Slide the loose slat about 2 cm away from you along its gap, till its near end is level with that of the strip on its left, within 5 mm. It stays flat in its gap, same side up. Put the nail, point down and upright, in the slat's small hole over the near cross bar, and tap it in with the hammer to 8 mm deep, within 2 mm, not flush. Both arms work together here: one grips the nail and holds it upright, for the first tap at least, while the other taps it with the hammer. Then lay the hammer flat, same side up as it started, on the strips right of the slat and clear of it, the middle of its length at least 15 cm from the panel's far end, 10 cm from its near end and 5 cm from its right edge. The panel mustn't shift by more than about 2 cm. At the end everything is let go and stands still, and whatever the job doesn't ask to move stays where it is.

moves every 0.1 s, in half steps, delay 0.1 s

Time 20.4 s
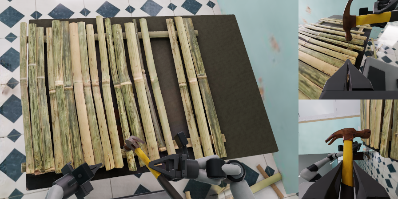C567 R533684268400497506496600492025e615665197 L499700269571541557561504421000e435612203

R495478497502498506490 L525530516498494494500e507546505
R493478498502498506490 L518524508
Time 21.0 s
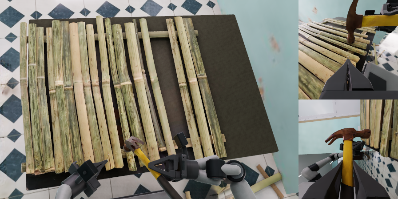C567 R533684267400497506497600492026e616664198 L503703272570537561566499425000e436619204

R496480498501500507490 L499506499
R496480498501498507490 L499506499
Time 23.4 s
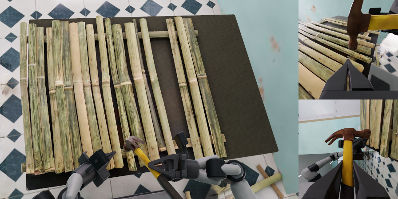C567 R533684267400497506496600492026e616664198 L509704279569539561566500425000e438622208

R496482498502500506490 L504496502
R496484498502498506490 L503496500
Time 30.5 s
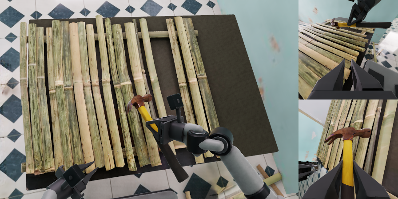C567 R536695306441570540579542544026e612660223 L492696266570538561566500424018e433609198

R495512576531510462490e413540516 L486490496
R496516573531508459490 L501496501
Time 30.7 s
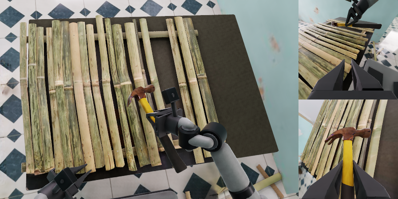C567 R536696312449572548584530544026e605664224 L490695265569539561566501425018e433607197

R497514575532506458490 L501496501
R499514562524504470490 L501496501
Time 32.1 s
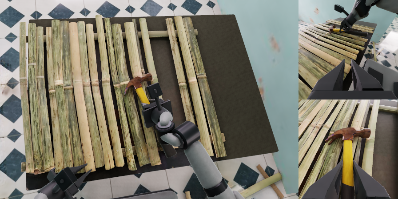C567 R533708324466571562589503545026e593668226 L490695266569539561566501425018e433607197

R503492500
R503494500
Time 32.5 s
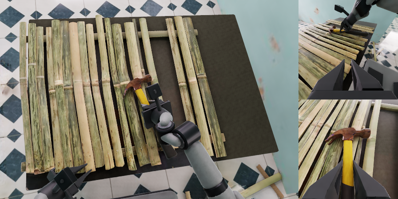C567 R533708323466572560589503546026e593668226 L490695266569539561566500425018e433607197

R504496504
R502498506504502496490
R504502504505504493490
R505502506505504493490
R505500506503502495490e485508492
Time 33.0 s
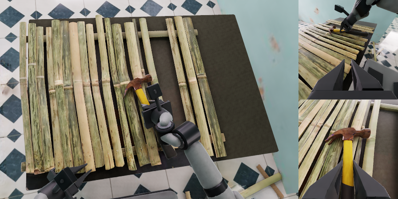C567 R533708323467572561589503545026e592668226 L490695266569539561566501425018e433607197

R505500506504502496490e486508493
R503500503
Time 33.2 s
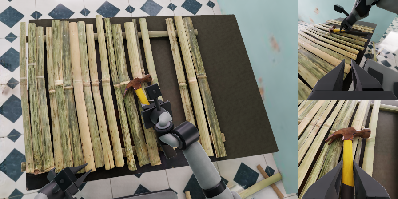C567 R533708323467572561589502546026e592668225 L490695266569539561566501425018e433607197

R505500503
R505500503
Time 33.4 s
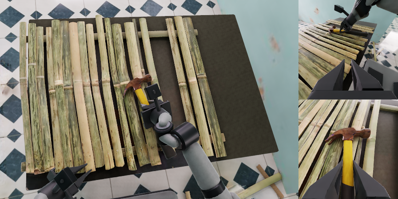C567 R533708323467572561589502545026e591669225 L490695266569539561566501425018e433607197

R504500504
R504500504
R505500503
R505500503
R505500503
R504500504
R504500504
R505500503
R505500503502500496525
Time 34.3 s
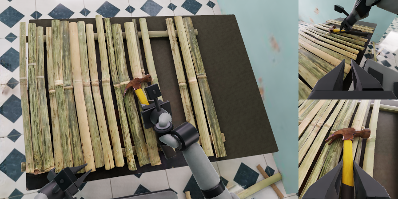C567 R533708323467572562589502545026e591669225 L490695266569539561566501425018e433607197

R503500503502500496525
R505500503502502496524
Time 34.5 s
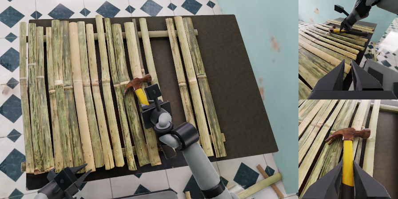C567 R533708323467571562589502545035e591669225 L490695266569539561566501425018e433607197

R507504502500502497506
R506506500
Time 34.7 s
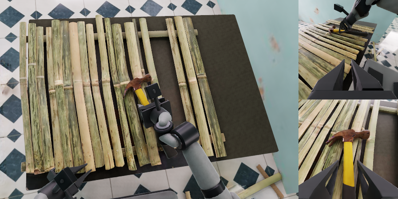C567 R533707324467571562589502545049e591669225 L490695266569539561566501425018e433607197

R507508499
R507508499
R510488494
R513470488
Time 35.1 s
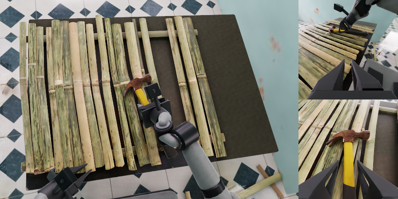C567 R532706323467571562589502546050e591669225 L490695266569539561566500425018e433607197

R515460484
R518464481e481514479
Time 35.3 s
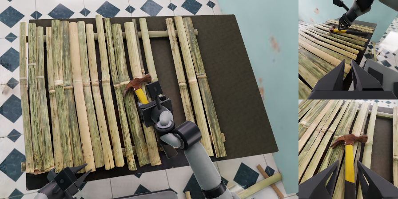C567 R532700323466570563589502546050e591669225 L490695266569539561566500425018e433607197

R521458479e475516474
R517450474
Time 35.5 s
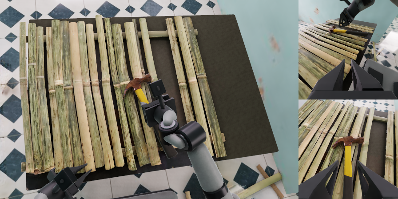C567 R534695322467570563589500546050e590670223 L490695266569539561566500425018e433607197

R513440472
R521438476
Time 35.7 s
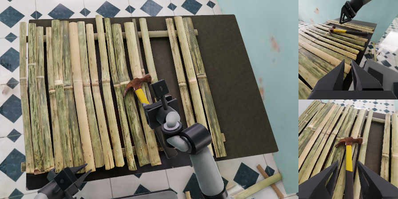C567 R535689319467570563589501546050e588671222 L490695266569539561566500425018e433607197

R512468484
R509496495
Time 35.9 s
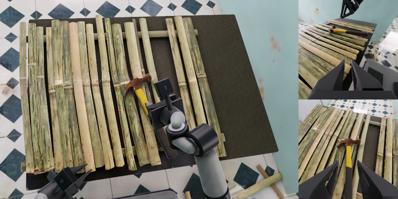C567 R536682317467570564589501546050e588671222 L490695266569539561566500425018e433607197

R507514496
R507514496
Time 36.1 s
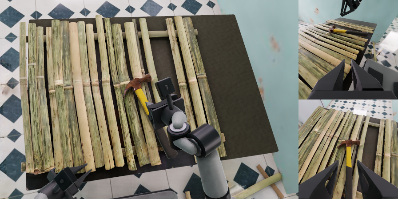C567 R536681317467569564589501546050e587671222 L490695266569539561566500425018e433607197

R507514496
R507514496
R506514498
R506512498
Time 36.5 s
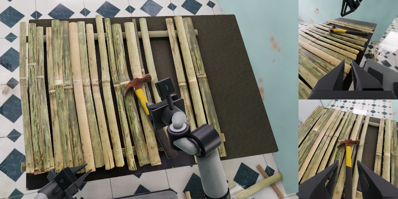C567 R536682317467570564589500545050e587671222 L490695266569539561566500425018e433607197

R504506499
R503504500
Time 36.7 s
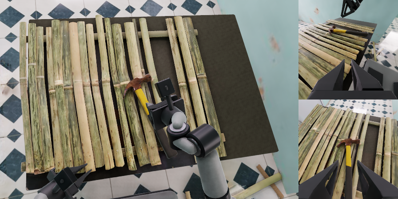C567 R537682317468570563589500545050e587671222 L490695266569539561566500425018e433607197

R503504500
R503504500
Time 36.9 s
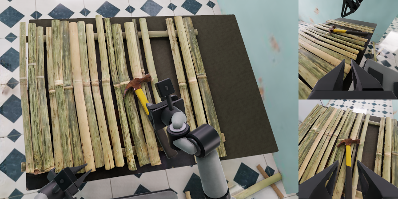C567 R537682317468570563589500545050e587671222 L490695266569539561566500425018e433607197

R503504500
R503504500
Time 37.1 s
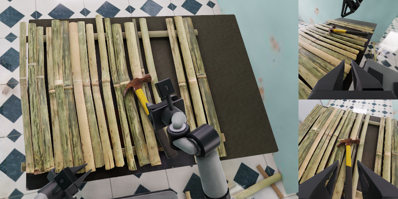C567 R537682317468570563589500545050e587671222 L490695266569539561566500425018e433607197

hold
hold
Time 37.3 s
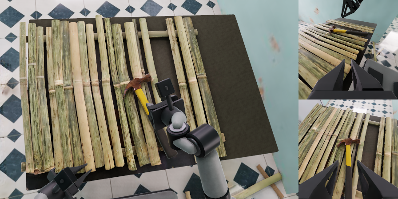C567 R537683317468571563589500545050e587671222 L490695266569539561566500425018e433607197

hold
hold
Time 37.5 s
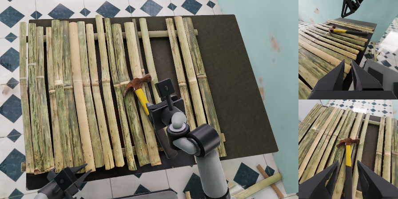C567 R537683317468571563589500545050e587671222 L490695266569539561566500425018e433607197

hold
hold
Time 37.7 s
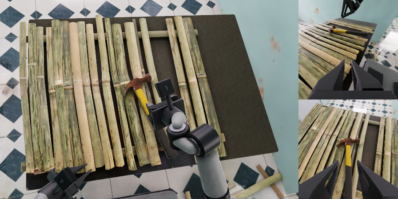C567 R537683316468571563589500545050e587671222 L490695266569539561566500425018e433607197

hold
hold
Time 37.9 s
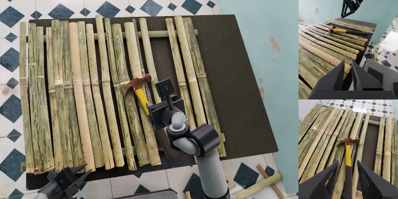C567 R537683317468571563589500545050e587671222 L490695266569539561566500425018e433607197

done
